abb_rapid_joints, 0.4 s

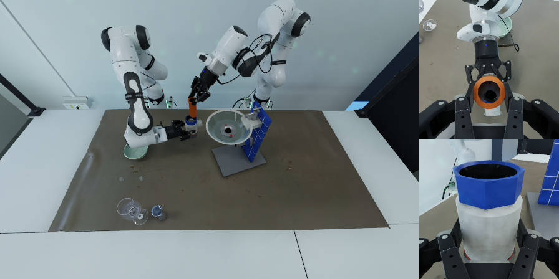R joints -6 18 12 -121 65 89 -141, 422 -109 142, -45 87 -20, 89 46 0, 66. L joints -71 -9 18 -116 -15 143 29, 419 -93 338, 23 -57 -79, -93 -37 -1, 44. Camera 1044 -33 878, -59 3 -81, 2 100 2
T_ROB_R: MoveAbsJ [-6.4,17.6,12.4,-121.5,65.4,88.6,-140.7], vmax, fine, tool0;
T_ROB_R: g_MoveTo 66.4;
T_ROB_L: MoveAbsJ [-71.4,-9.2,17.6,-116.3,-15.2,143.3,29.5], vmax, fine, tool0;
T_ROB_L: g_MoveTo 43.8;

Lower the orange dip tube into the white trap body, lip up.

T_ROB_R: g_MoveTo 26.4;
T_ROB_L: MoveAbsJ [-73.2,-6.8,18.8,-115.2,-18.3,145.0,31.9], vmax, fine, tool0;
T_ROB_L: g_MoveTo 3.6;
